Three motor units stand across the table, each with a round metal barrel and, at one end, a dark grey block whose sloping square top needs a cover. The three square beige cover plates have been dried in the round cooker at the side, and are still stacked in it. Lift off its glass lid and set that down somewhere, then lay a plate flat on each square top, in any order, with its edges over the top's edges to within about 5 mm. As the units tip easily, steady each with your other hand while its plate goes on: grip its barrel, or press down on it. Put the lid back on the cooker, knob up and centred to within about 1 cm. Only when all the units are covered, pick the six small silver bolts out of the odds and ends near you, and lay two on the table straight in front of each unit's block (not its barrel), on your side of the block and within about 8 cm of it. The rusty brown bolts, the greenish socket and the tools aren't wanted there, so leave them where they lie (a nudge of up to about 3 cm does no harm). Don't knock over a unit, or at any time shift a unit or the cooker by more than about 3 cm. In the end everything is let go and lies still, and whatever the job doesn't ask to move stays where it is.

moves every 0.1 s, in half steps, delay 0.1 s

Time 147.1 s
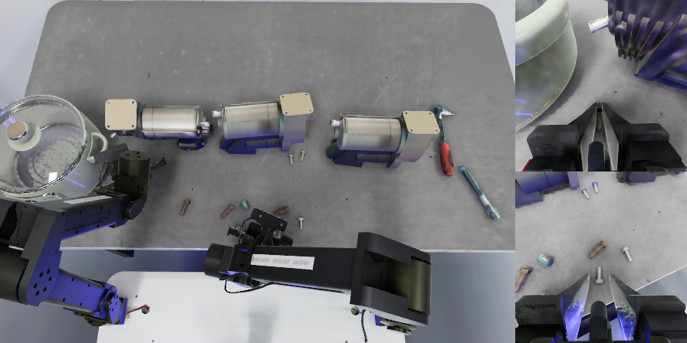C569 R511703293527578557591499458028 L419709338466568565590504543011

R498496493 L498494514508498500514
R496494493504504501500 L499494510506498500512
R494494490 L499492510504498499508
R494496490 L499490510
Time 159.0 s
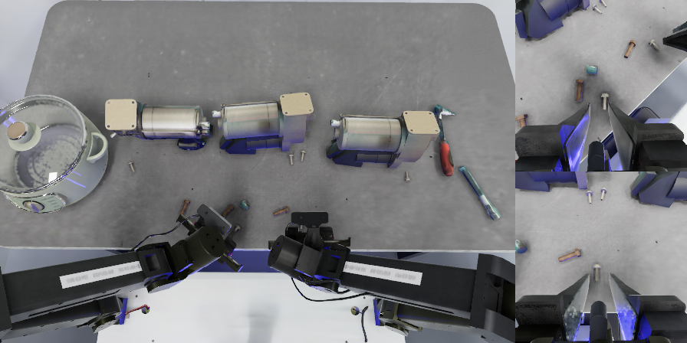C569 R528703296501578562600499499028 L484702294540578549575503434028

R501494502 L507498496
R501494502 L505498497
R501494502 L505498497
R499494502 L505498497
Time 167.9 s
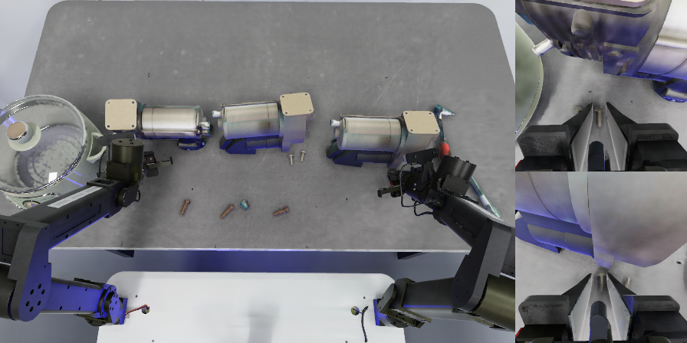C569 R587707330482578559597505523028 L427704339488577562598501518028

R510414463506500493540 L512428447496498501540
R505418458503500495534 L512434441496498501534
R505432464503498495522 L506448448495496503521
R505442472505498495508 L503458457495496503508
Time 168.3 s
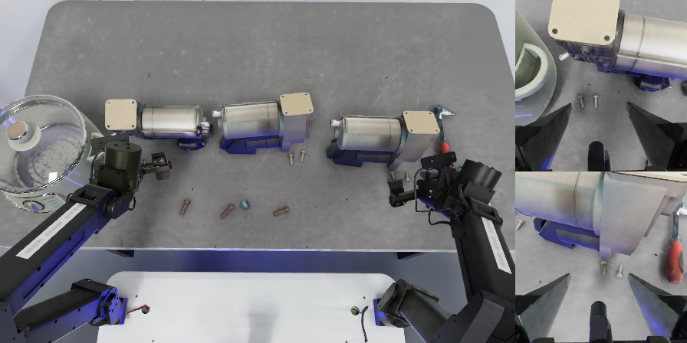C569 R587692321483578560598504522083 L431690331489577563599500517084

R507464489505498495500 L498478475
R507478504506500493500 L497492489
R509484513506500493500 L497498497
R510484515508500492500 L498496499
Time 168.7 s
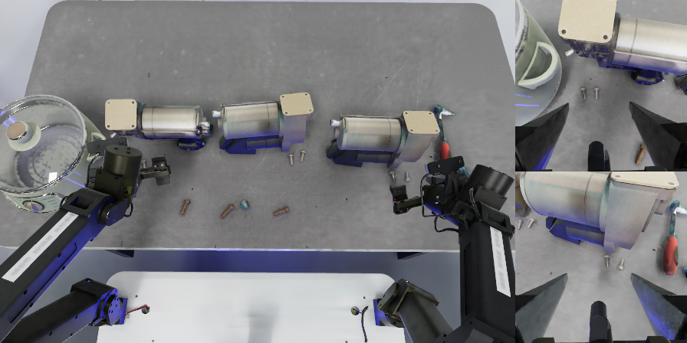C569 R587688317482579559597505522087 L432686327488578561598501518087

R512484516508500492500 L496496501
R512484516508500492500 L496496501
R511486511506500493500
R506492508503500495500
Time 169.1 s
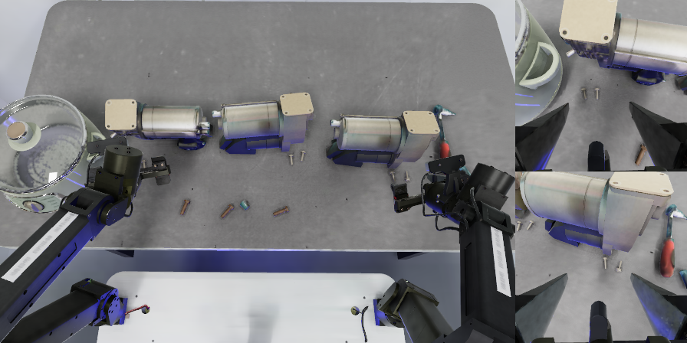C569 R587687318483578560597503523087 L431686327487578561598502518087

R505496503
R503498503
hold
hold
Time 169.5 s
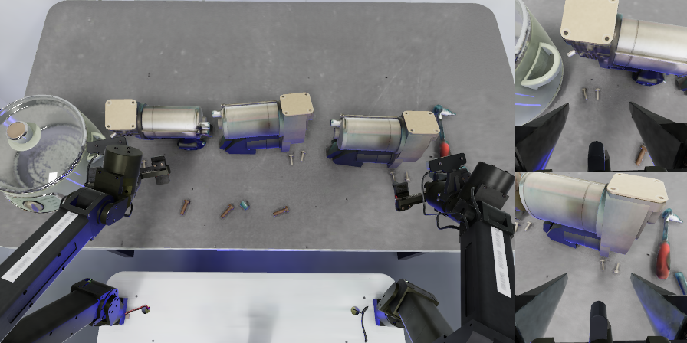C569 R588687319484578561597502523087 L431686327487578561598502519087

hold
hold
hold
hold
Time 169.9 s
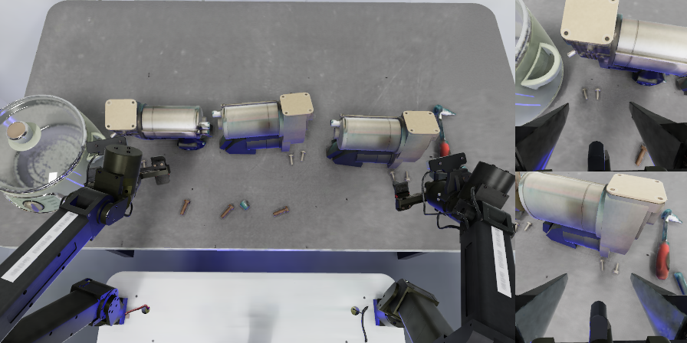C569 R588687319485578561597501523087 L431686327487578561598502519087

hold
hold
hold
hold
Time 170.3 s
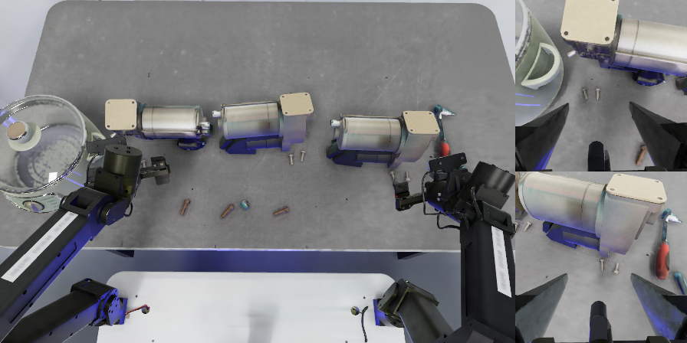C569 R588687319485578561597501523087 L431686327487578561598502519087

hold
hold
hold
hold
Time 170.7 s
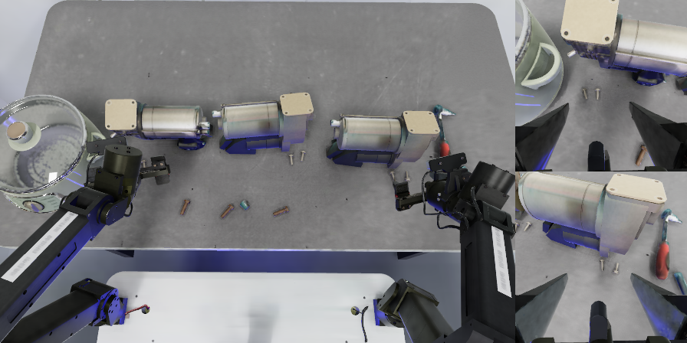C569 R588687319485578561597501523087 L431686327487578561598502519087

done
